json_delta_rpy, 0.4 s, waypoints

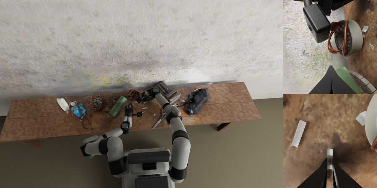R 547 -30 13, -9 14 -99, 86 50 -1, 8. L 486 102 110, 95 -20 -24, -22 12 -97, 0. Camera -87 21 1309, 48 -1 -88, -6 -100 -2

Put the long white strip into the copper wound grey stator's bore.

{"right": {"position": {"x": 6.0, "y": 17.2, "z": 63.8}, "rotation": {"roll": 2.0, "pitch": -3.6, "yaw": -16.4}, "grip": 0.06}, "left": {"position": {"x": -1.1, "y": -0.4, "z": -1.6}, "rotation": {"roll": -0.1, "pitch": 0.3, "yaw": -0.2}}}
